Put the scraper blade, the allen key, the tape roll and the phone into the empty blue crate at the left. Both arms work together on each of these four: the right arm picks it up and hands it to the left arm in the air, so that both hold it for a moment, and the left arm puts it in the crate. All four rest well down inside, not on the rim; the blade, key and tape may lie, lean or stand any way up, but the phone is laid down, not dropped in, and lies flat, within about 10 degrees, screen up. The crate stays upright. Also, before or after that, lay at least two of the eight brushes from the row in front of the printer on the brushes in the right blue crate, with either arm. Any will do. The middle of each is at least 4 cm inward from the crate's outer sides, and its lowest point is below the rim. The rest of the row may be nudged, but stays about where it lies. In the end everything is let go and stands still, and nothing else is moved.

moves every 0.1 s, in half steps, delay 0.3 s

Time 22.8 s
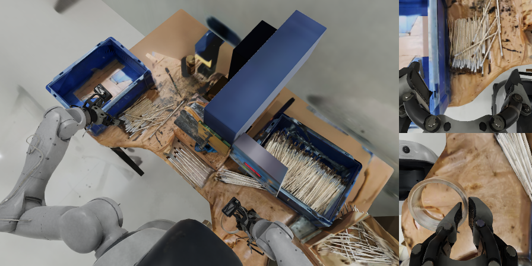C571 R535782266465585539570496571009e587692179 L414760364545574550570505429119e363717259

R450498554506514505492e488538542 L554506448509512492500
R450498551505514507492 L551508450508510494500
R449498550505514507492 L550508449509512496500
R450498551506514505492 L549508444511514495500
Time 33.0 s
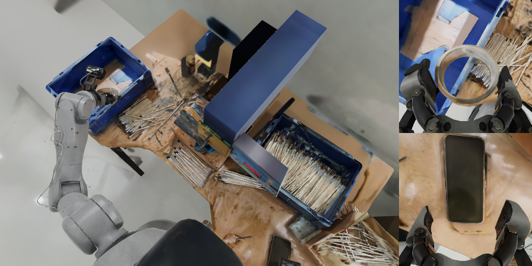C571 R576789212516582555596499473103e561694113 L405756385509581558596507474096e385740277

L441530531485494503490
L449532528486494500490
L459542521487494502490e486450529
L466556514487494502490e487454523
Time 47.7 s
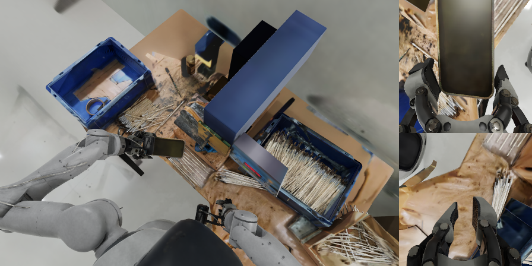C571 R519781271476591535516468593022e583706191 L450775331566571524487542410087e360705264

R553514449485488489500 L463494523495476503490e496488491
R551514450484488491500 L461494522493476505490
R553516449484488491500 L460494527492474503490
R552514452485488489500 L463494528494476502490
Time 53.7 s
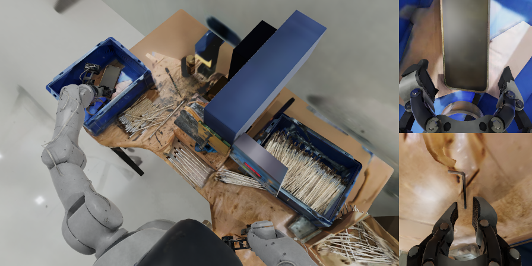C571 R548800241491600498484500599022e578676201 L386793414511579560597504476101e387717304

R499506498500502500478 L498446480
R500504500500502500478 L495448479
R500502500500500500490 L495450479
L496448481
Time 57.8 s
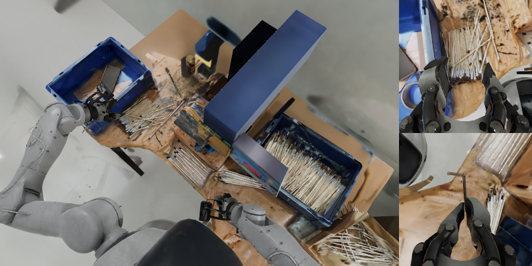C571 R516785279457582538512464592002e580688202 L417760366557569544559503419051e362713265

R450496551514508517498 L544502455510526493500e498500487
R455498543510506515498 L540502460508522494500e496492491
R454498546511506516498e484550516 L537508458505522494500
R450496554514508517498e480558516 L541508454509526492500
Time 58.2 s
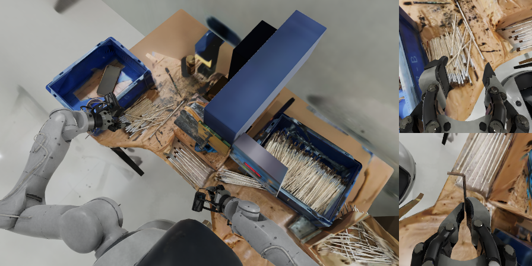C571 R507783289451572549523457587002e578696205 L425761357567564537544505410051e363716261

R454500546511508516498 L537504462509522492500
R451498546512508518498 L542502462512522489500e496490501
R451496553514508517498 L547506455514526488500e488472508
R462500536509506513498 L530514460505520494500
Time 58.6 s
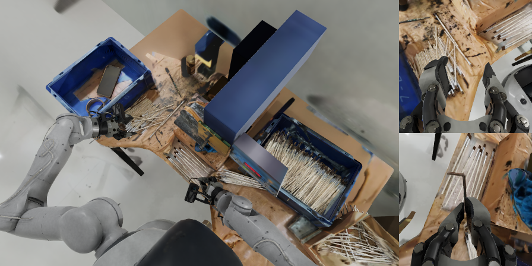C571 R498782299446562557532452582002e575705209 L433763348576559527527509404051e363717259

R480502514503502505498 L532512461509522492500
R494504502 L544510455515530487500e502504511
L550512449514532485500e502500518
L550514449515532487500
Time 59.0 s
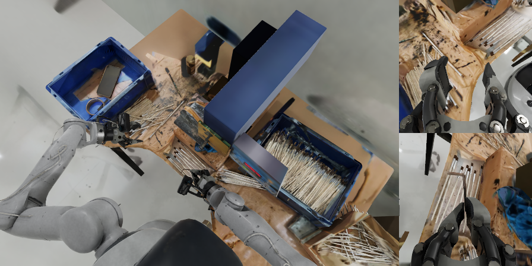C571 R491781307444552564540449576002e570712213 L440764340583552519512516402051e362715260

L550514449515530487500
L550512449515530487500e498472547
L550514449517532486500e499464562
L545522442514536488500
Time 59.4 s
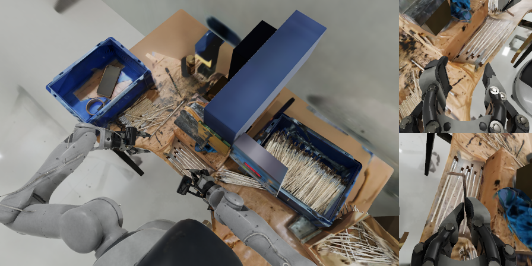C571 R490782307444552564540449576002e570712213 L449767329591542505492528404051e363716263

L525514466505520494500
L531508471507516493500
L545510459514524488500
L537508465509520492500
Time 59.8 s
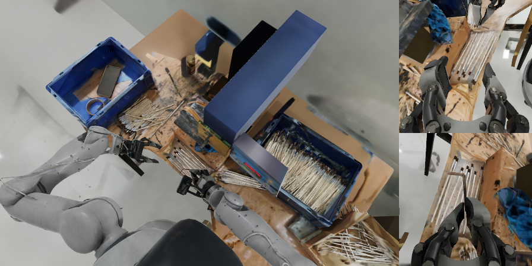C571 R490782307444552564541449576002e570712213 L458770320594533490476540412051e364712272

L538508471508516494500
L548512467510518493500
L548510464509518492500e521514534
L531504478505512494500
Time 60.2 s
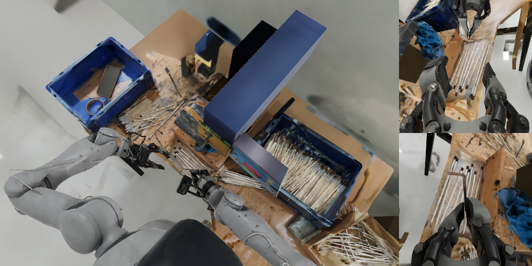C571 R490782307444552565541449576002e570712213 L465773313593529479466548419051e366714278

L527506486
L529506490
L529504490
L523502491
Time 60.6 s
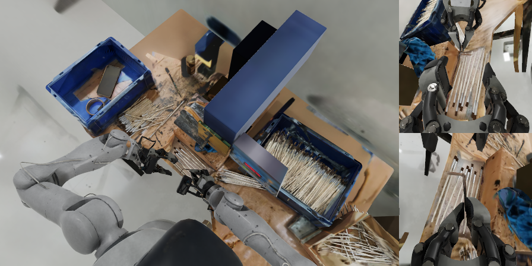C571 R490782307444552564541449576002e570712213 L473775307592527471461554425051e370717282

L520502494
L515502494
L514500495
L512500496
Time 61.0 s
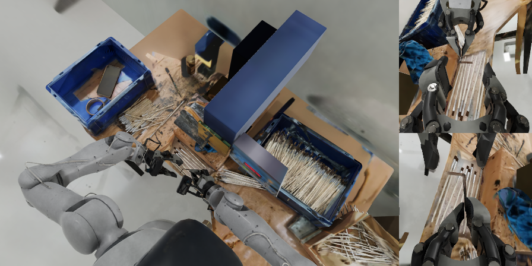C571 R490782307444552564541449576002e570712213 L477776306592527471461554425051e371720283

L512502496
L511502495
L509500496
L506498498501502497460
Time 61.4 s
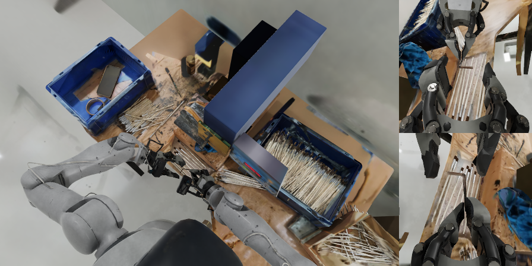C571 R490782307444552564541449576002e570712213 L480777305592527471461554425051e372721283

L503498501502502499460
L501500502500500500462
L501500502500500500479
L501500502500500500479
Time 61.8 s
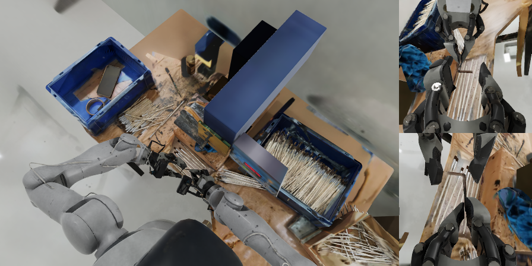C571 R490782307444552564541449576002e570712213 L481777304592526470460554426030e373723283

L501500502500500500479
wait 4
R500498500500500500523
R500498500500500500523
R515486483497502499516 L476492519498496501490
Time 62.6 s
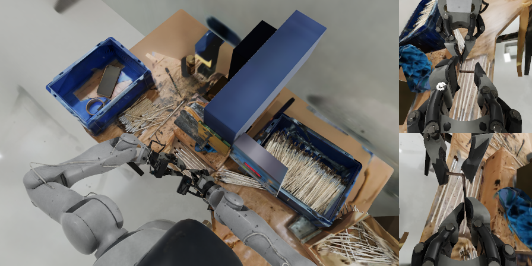C571 R490782307444552565541449576002e570712213 L482777304592526470460554426022e373723283

R528474466493504500500 L452484536497492502490
R530474472496504501500 L457488532498492501490
R519488485487508499500 L459490536493482505490
R510500490474514498500 L454486546489470505490
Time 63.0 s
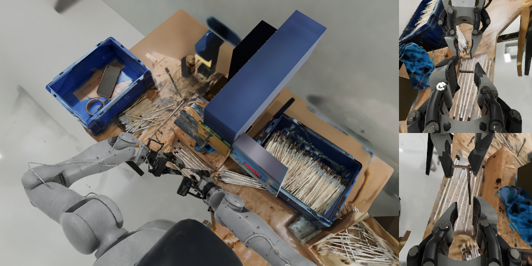C571 R491781306444552564541450576023e571712212 L480776305592526471461554425022e372722283

R501494497484508499500 L467492530493480505490
R494500502484508499500 L469492526492480506490
R494512499473514497500 L464486539489470505490
R488514504471516496500 L457486544488464508490
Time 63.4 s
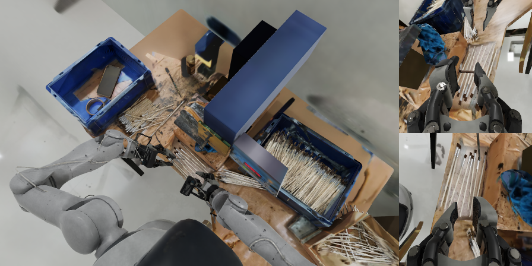C571 R496779302449560561546459579023e574708209 L471773314595527483471550418022e368716279

R483516507472516498500 L459488543488464508490
R477522509472516498500e463518535 L460484544487466506490
R474526508472516498500e457522537 L460486544487466506490
R468530507472516498500 L460486544489466505490
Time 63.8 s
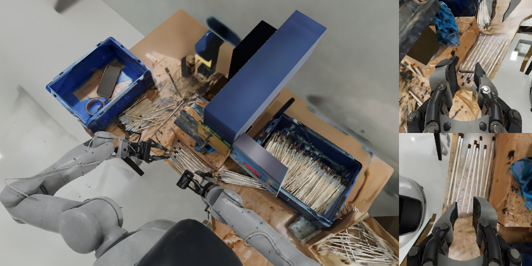C571 R495782301457573553554474580023e570707214 L464771323595532502488541409022e364715270

R468530507472516498500 L461486542489466505490
R468530507472516498500 L461484542488466508490
R470530509472516498500 L462484543488466508490e494488470
R477518506483510500500 L462484543489466505490
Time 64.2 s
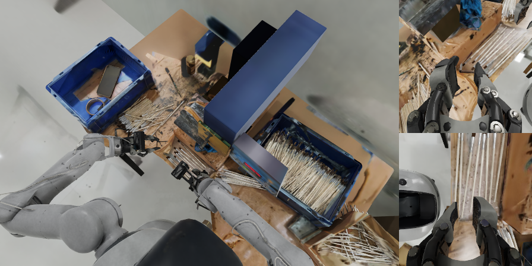C571 R490788303465584541564489576023e562710222 L456768332590538523510532406022e362715260

R488504504 L461486542487466506490
L457484544487464506490
L456482545490466507490
L454482546489468505490
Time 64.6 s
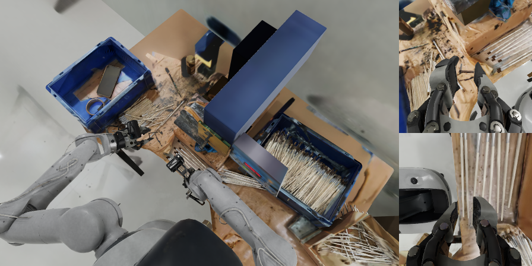C571 R486793304469590530570500572023e552713228 L448766341579545541533524409022e361713254

L451480548489468505490
L469486529493480505490
L470486528494482502490
Re502510496 L458484538491474504490
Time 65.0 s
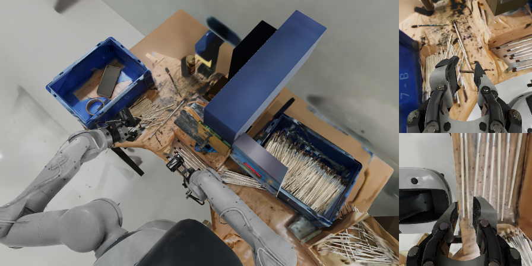C571 R486793304469590530570500571023e552713228 L439763352564553555555518418022e361712252

Re501512494 L463484535493480505490
L466482535496482501490
L452484543493476500490e504510512
L452482543494478502490
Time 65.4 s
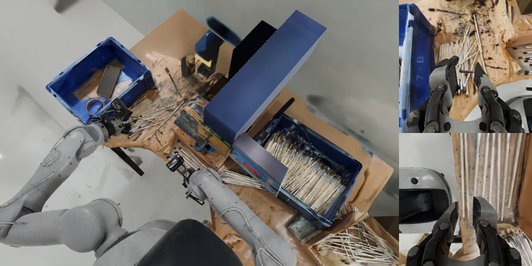C571 R486793304470590530570500571023e552713228 L432760358553559561567515428022e361712253

L453478545494480502490
L449478545493480500490
L447478543494480499490
L447480543496480501490
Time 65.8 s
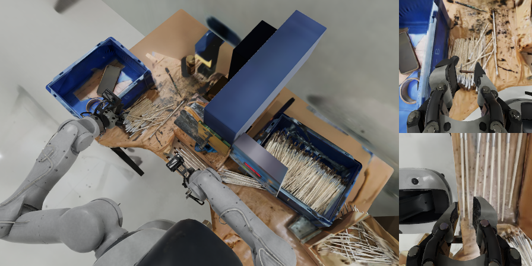C571 R486793304469590530570500571023e552714228 L423757366542563565578512438022e361713255

L447478543494480502490
L449478542493480500490
L449478545494480499490
L446478545496480501490
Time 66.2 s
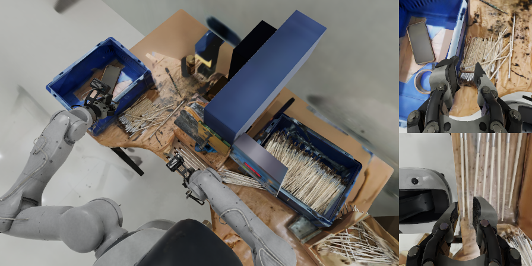C571 R486793304469590530570500571023e552714227 L413754374533566567585510448022e361712259

L449480542496480501490e507502532
L449484542494480499490e509502535
L447484546494478499490
L447486543494480499490
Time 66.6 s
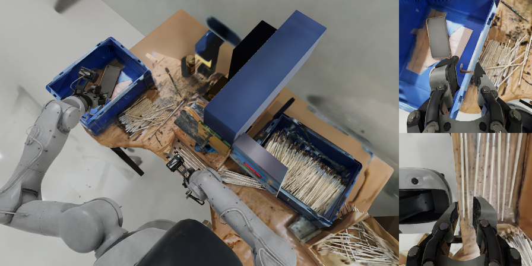C571 R486793304469590530570500571023e552714227 L401750384522570568593507463022e362710267

L449498542494480499490
L445510543493478500490
L450516540494480502490
L453528535496480501490
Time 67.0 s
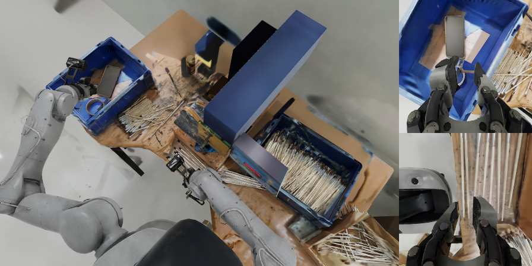C571 R486793304469590530570500571023e552714227 L392748392513573567597506475022e363710273

L455540533497482499490
Re501510494 L458544531496482501490
Re501512494 L462550526496484501490
L470556523497486499490
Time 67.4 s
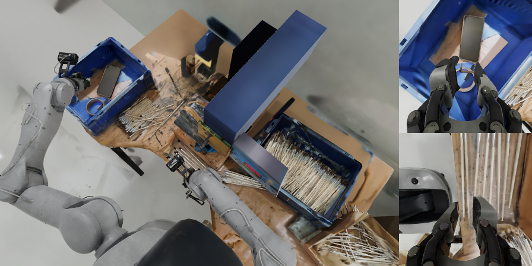C571 R486793304469590530570500571023e552714227 L380752401502576565600505492022e365707281

L469558519497486499490
L472558519498488501490e520510530
L472558519498488501490e523512530
L477552516500488500490
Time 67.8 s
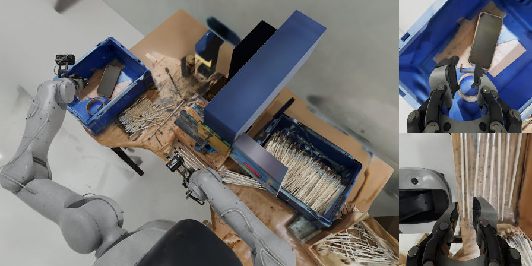C571 R486793304469590530570500571023e552716227 L372763407495577563600504503022e368706288

L485532513500492500490
L488526511498494501490
L489524512500494500490
L490524510
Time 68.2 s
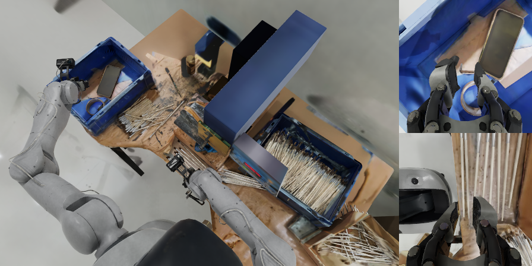C571 R486793304469590530570500571023e552716227 L367774410489578562599505511022e372708293

L491518508500496500490
L493514507
L496512505500496500490
L495512503
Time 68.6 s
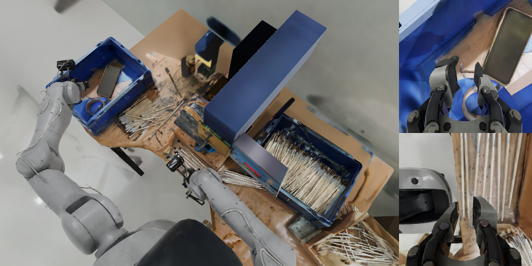C571 R486793304469590530570500571023e552716227 L365779412487578561599505515022e376710297

L495510503
L495508503500498500490
L496508505
L498508504
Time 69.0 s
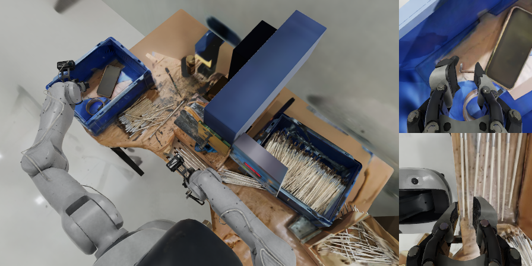C571 R486793304469590530570500571023e552716227 L364782413485578560598505517022e378711298

L498504501
hold
hold
hold
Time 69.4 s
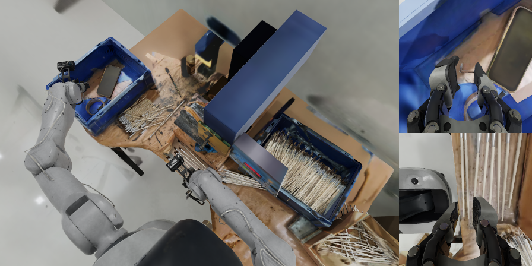C571 R486793304469590530570500571023e552716227 L363784413485579560598505518022e379712299

R500514500490498490500 L500500500502498499521
R501528497480498478500 L501498502502498499521
R494530499475498474500 L502500499500500500517
R491526501476498475500
R491520504487500485500 L502492499
R489516502 L502484499
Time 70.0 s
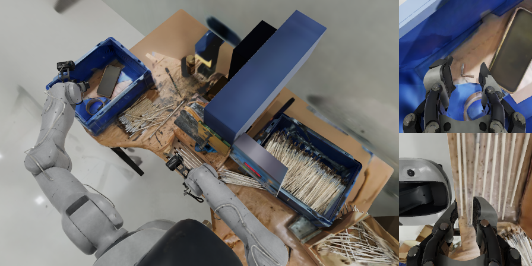C571 R487797303479596520570500572023e546715231 L363784413485578560598505519039e379713299

R496512498e494520495 L503478498
R499510498e498520494 L504476495
R495508496 L505470494
R499508498 L505464494
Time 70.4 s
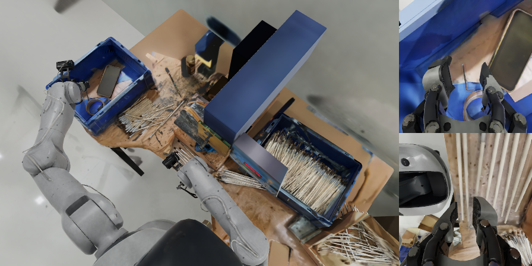C571 R486801304488598513569499572023e535715235 L363782413485578560598505519041e378711298

R500504500501500502477 L507460495
R500502500500500500477 L507460495
R502502499500500500488 L505460494
R502502499500500500493 L505460494
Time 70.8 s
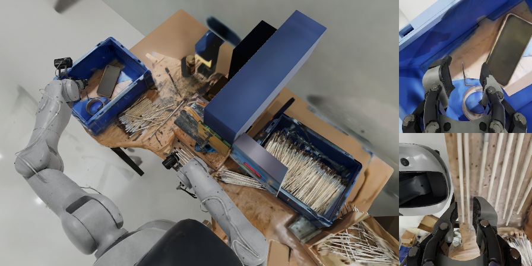C571 R486802304487598512569500572017e534718234 L364775412485578560598505519041e375708296

R500484500510500510493 L505460494
R498466501521500520493 L507460493
R507454503525500526493e588518454 L507460493
R507454500525500526493e583522448 L507462495
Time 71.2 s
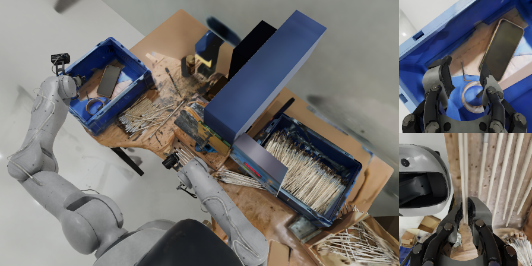C571 R485801304485598514569500572007e537718233 L365767411485578560598505518041e372705294

R502474496514502517493 L503478498
R502494496503502505493 L502494499
hold
hold
